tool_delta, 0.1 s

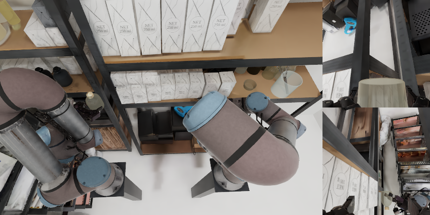R 168 792 460, -91 38 19, -21 0 -98, 87. L -372 826 500, 44 43 79, -87 0 49, 78. Camera 876, -1 86 50, 100 2 0

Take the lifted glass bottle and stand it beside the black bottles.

R500500500500500500501 L492620508467499484483
